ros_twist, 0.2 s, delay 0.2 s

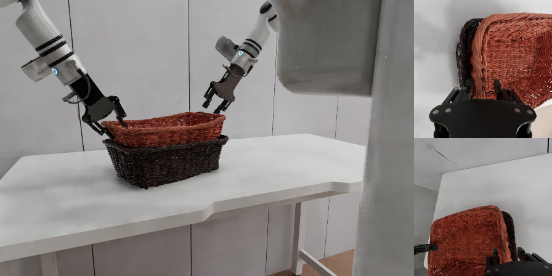R 449 29 170, 9 56 -82, 20 -82 -54, 40. L 377 312 134, 16 -53 -83, 21 -80 56, 34. Camera -298 367 235, 90 -39 -19, -39 -92 0

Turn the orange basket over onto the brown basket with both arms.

right_twist: {linear: {x: -0.004, y: 0.016, z: -0.032}, angular: {x: -0.01, y: 0.01, z: 0.02}}
right_gripper: {position: 0.000}
left_twist: {linear: {x: 0.001, y: -0.003, z: -0.002}, angular: {x: 0.00, y: 0.00, z: -0.03}}
left_gripper: {position: 0.000}
